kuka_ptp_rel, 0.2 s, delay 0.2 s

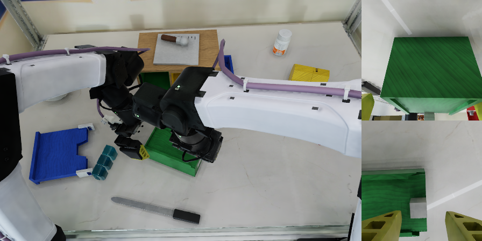R joints 61 112 91 -69 15 88, 221 -6 95, 22 -13 -97, -45 -89 1, 39. L joints -22 107 72 -58 31 -85, 264 103 65, -23 -45 -86, 90 -43 -2, 93. Camera -41 14 619, 54 4 -84, -1 -100 -5

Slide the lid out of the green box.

R: PTP_REL {A1 0.06, A2 0.25, A3 -0.72, A4 0.83, A5 0.01, A6 -0.06}
R: GRIP(39.9)
L: PTP_REL {A1 -0.44, A2 0.20, A3 -0.65, A4 1.03, A5 -0.03, A6 -0.55}
